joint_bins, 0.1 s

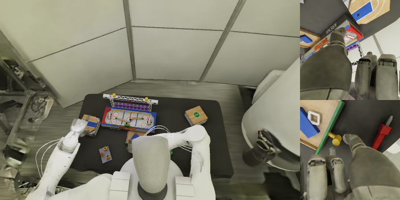R joints 94 -8 -30 103 -122 21 -10, 305 122 58, 33 -8 -94, -28 -96 -2, 32, tips -51 -70 198, -47 -109 198, -28 -73 99, -8 -77 94, 10 -85 84. L joints 113 -114 -31 117 -124 1 -3, 393 455 212, 47 14 -87, 87 9 48, 74, tips -60 51 197, -59 138 196, -28 77 99, -7 79 94, 11 85 83. Camera -85 15 1320, 54 2 -84, 7 -100 2

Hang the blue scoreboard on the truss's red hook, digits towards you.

130 109 128 143 128 127 116 92 128 128 128 128 128 128 128 128 128 128 128 128 128 128 128 111 132 137 141 123 132 123 205 128 128 128 128 128 128 128 128 128 128 128 128 128 128 128
